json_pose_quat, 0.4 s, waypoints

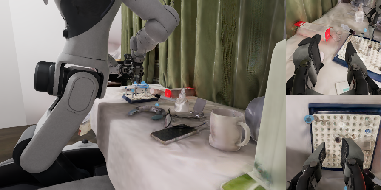R 243 100 105, 0 38 -93, 100 0 0, 26. L 314 259 168, 44 -90 0, -90 -44 2, 37. Camera -143 -942 259, 38 90 -21, 92 -39 0
{"right": {"position": [0.243, 0.100, 0.105], "rotation": [0.134, -0.693, -0.695, -0.137], "gripper": 0.026}, "left": {"position": [0.314, 0.259, 0.168], "rotation": [0.382, 0.603, -0.369, 0.595], "gripper": 0.037}}

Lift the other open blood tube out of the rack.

{"right": {"position": [0.247, 0.096, 0.072], "rotation": [0.134, -0.696, -0.692, -0.136]}, "left": {"rotation": [0.381, 0.603, -0.369, 0.595], "gripper": 0.038}}
